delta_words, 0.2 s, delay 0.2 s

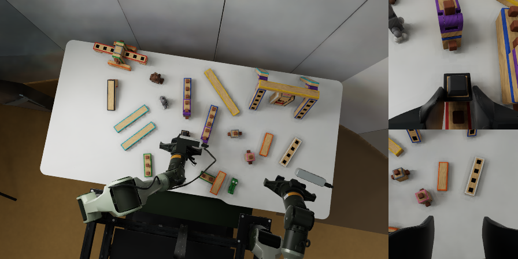R 308 1056 -50, 12 90 42, 95 2 -31, 46. L -40 1251 110, 12 70 70, 99 0 -16, 31. Camera 1295, 0 99 11, 100 0 0

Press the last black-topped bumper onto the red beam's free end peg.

R right 0 tipaway 0 open 1 L down 5 tipaway 0 close 31
